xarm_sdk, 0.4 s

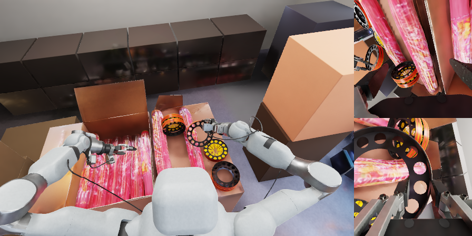R 598 -134 961, 67 49 -55, 67 -10 73, 34. L 418 283 955, 30 -64 -71, 15 77 -62, 100. Camera -117 3 1839, 66 1 -75, -2 -100 -3
right.set_servo_cartesian([598.0, -134.1, 961.5, 126.8, -23.4, 109.7])
right.set_gripper_position(284)
left.set_servo_cartesian([418.2, 283.0, 955.4, -138.7, 18.7, -175.2])
left.set_gripper_position(842)

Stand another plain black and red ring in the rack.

right.set_servo_cartesian([597.2, -32.3, 980.3, 104.6, -11.1, 122.9])
right.set_gripper_position(0)
left.set_servo_cartesian([418.0, 283.0, 955.2, -138.7, 18.8, -175.2])
left.set_gripper_position(848)
